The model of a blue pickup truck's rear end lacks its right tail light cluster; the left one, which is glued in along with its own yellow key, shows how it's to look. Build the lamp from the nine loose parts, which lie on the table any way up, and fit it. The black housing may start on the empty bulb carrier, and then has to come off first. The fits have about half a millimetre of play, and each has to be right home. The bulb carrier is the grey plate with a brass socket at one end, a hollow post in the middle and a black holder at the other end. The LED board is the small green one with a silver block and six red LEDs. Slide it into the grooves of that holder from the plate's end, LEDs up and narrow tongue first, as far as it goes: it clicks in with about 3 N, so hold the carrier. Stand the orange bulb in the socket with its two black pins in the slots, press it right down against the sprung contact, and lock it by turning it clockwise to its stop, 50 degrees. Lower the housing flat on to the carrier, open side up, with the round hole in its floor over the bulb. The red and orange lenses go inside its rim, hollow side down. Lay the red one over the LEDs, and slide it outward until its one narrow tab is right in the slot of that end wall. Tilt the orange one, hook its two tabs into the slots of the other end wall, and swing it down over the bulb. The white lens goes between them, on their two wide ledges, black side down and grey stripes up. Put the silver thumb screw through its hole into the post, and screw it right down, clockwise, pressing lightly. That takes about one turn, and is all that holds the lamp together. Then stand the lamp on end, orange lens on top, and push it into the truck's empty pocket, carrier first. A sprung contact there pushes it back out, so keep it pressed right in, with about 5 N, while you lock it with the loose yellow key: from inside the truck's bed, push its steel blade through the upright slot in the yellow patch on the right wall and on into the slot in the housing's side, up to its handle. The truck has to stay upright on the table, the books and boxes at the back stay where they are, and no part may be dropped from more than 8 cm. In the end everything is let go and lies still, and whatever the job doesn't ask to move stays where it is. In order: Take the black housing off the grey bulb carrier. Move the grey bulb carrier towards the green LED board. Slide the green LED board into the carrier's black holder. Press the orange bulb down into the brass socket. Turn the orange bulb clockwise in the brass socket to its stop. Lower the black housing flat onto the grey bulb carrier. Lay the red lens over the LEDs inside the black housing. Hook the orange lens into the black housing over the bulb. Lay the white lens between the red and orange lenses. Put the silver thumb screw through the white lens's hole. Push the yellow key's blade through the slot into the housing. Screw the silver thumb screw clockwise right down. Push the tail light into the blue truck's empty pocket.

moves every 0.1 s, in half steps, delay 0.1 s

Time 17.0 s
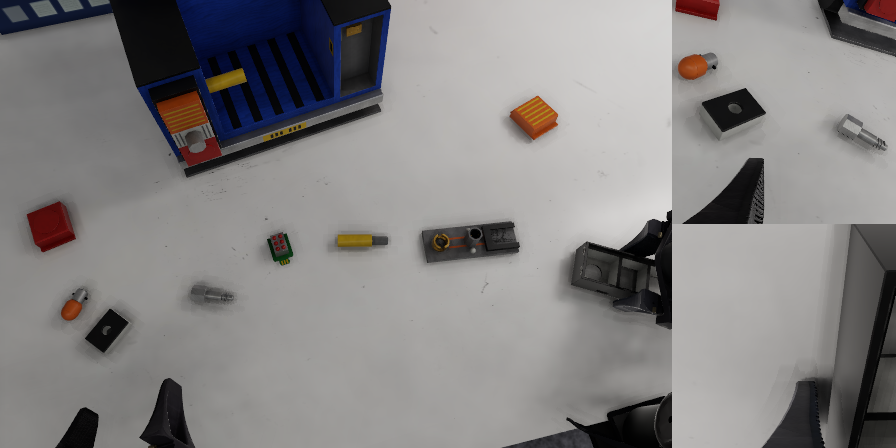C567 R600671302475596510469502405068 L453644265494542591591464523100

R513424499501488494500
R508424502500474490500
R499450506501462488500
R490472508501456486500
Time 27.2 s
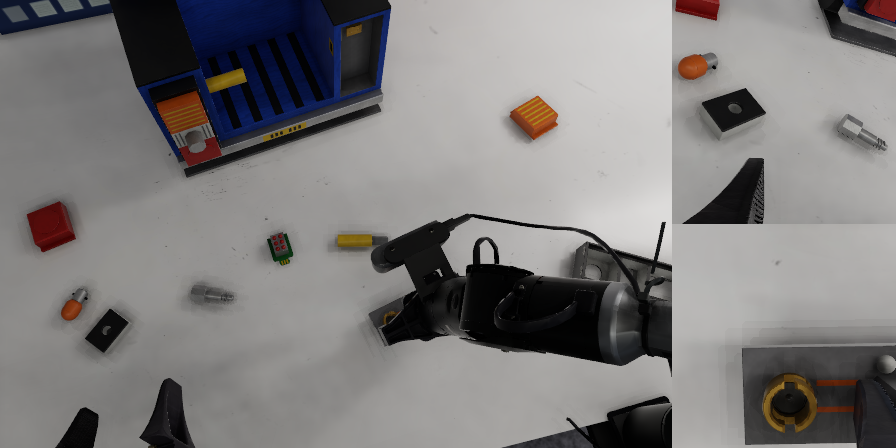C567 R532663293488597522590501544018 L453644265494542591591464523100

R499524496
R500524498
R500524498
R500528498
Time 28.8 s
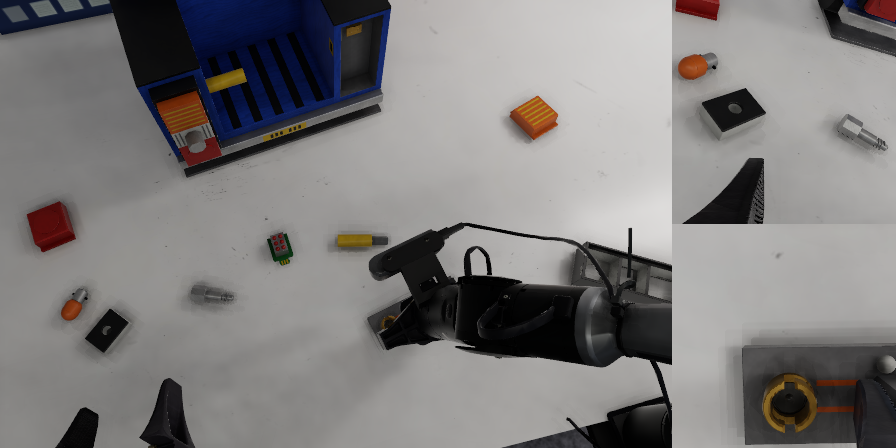C567 R532668293488597523589500545018 L453644265494542591591464523100

R500502498498500500517 L500494508477502495500
R500502498500500500512 L500486518467502493500
L500480527463504490500
R502470492 L504482538461506489500
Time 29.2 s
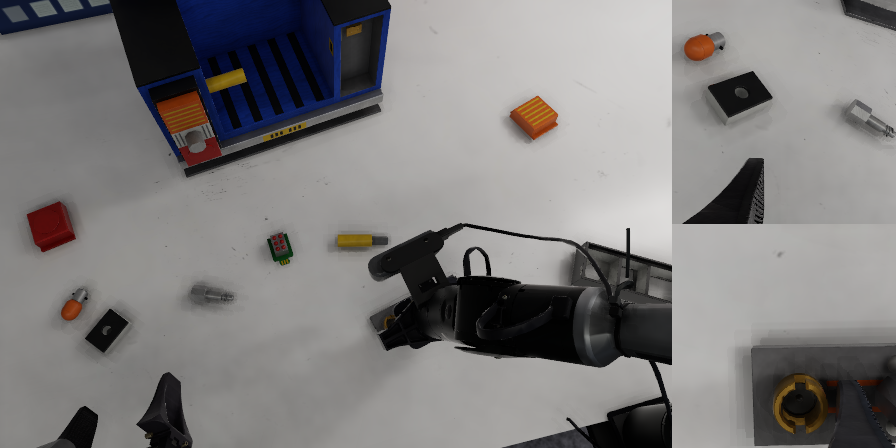C567 R532669293488597523589500546034 L452643267496557582589465529100

R503440488500500502500 L506484544461506489500
R503440488 L506488536473506492500
R507428487502492502500 L512490539473506494500
R511420486504484501500 L519490545471510493500
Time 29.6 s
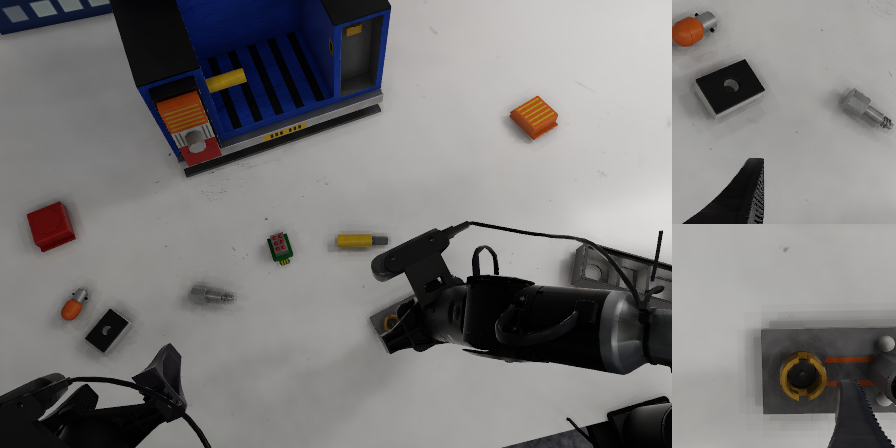C567 R532661291487596523588501547034 L453642273502571570588466532100

R513426487504482499500 L519488543475508494500
R511436488506478501526 L525488553474510498483
R512444490508472502526 L537490562470512497483
R510452492508472502514 L536492557474512498491
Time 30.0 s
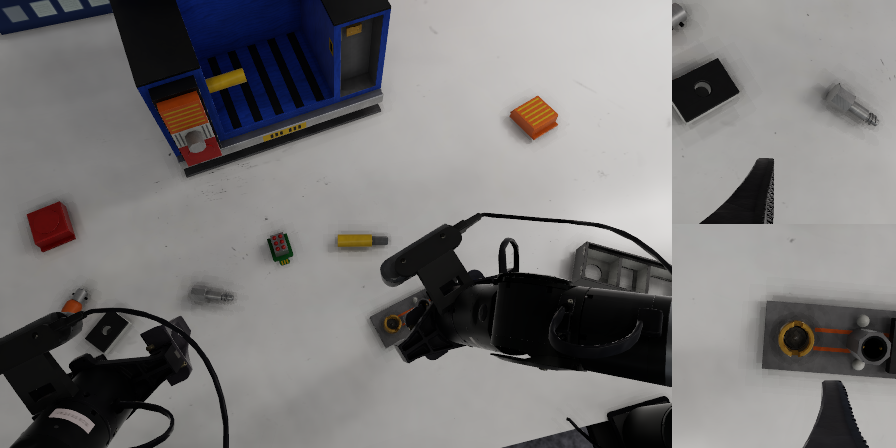C567 R534651289483596524582500557058 L457640281507581557589469532084

R508458492508472500500 L540498558475510503479
R508462492507472497500 L548506560474508505480
R508462492507472497500 L551508565474508506491
R506464493507472497500 L554516563475506509479
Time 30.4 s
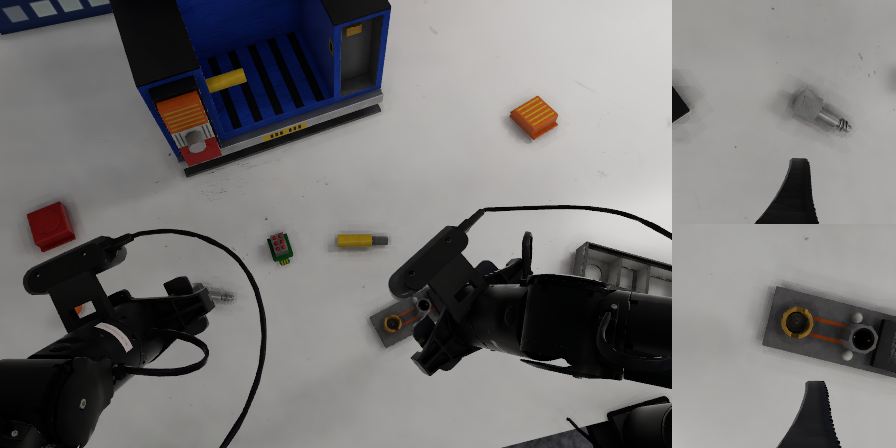C567 R535646288480595525571497570060 L465641292509589544591475532064

R503466495507470497500 L556520560477506511480
R501468494507470495500 L557522558479504514490
R499472494507470495500 L560526554482502515494
R497476493508472493500 L561530548484502515494
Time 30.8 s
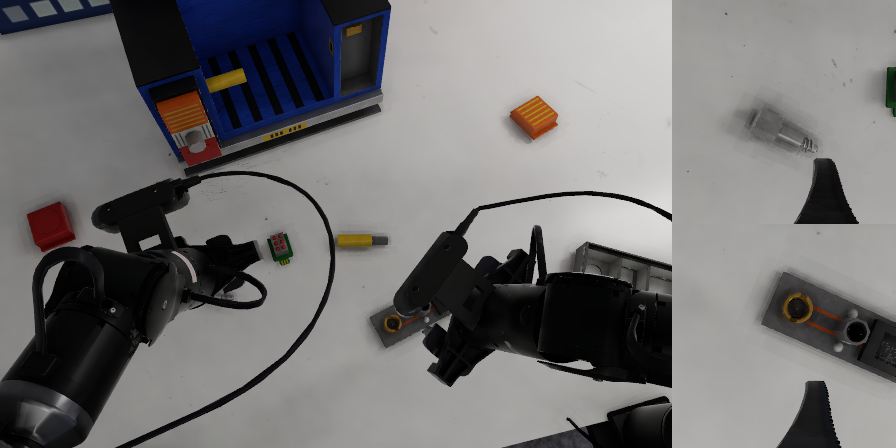C567 R536643287479595525558492581060 L474645301504595532594485531041

R497478495506472493500 L561534546486502515500
R495478497506468491500 L564536543488502516500
R493480496507466489500 L565538539490502518500
R493484496504472491500 L553530528493500515500
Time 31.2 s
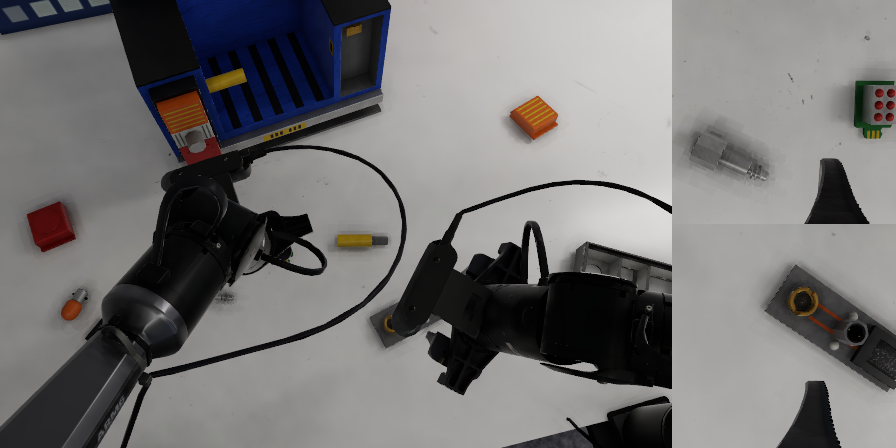C567 R535641287479595524545487588060 L483651308498597526595494530039

R489488495505470489500 L529516517496500509500
R487492495505466485500 L511504507
R483494494504460482500 L502498502
R482496496504458480500
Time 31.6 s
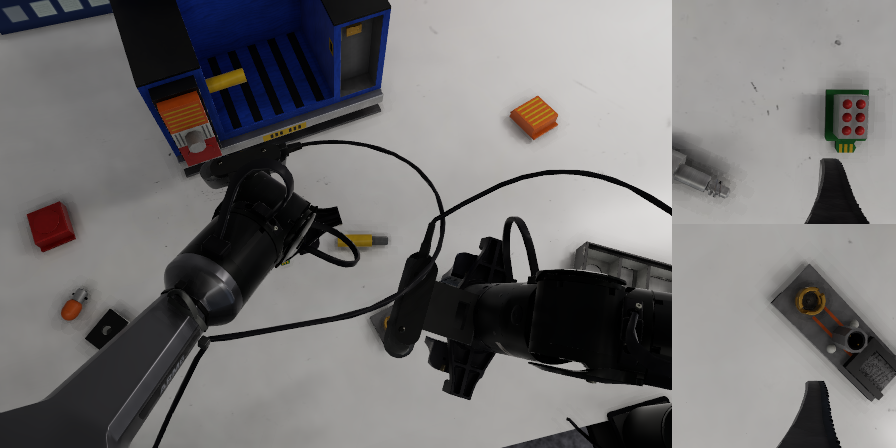C567 R532640286481595523524481595060 L488654311494597524595499530039

R479502495502458480500
R476506497502458480500 L503498503
R472512496501460478500
R470518497499460477500
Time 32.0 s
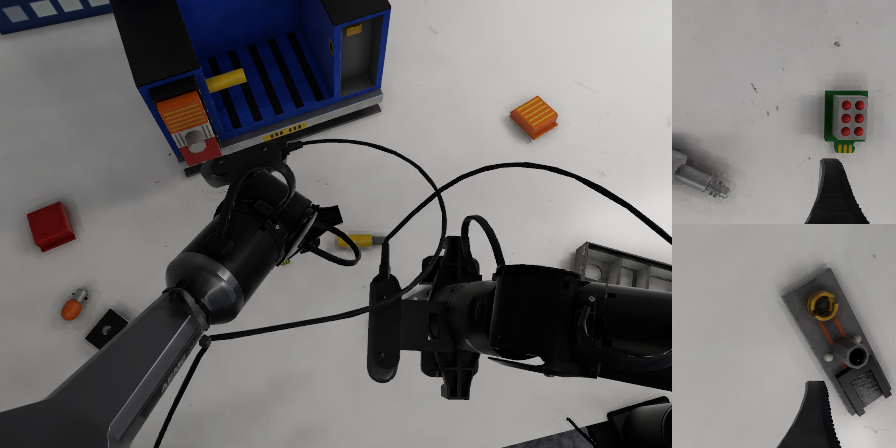C567 R528642286487597521498478598060 L489654311493597524595499530039

R468528497497462475500
R466536498496462472500
R476524497496474481500
R482524498497478485500
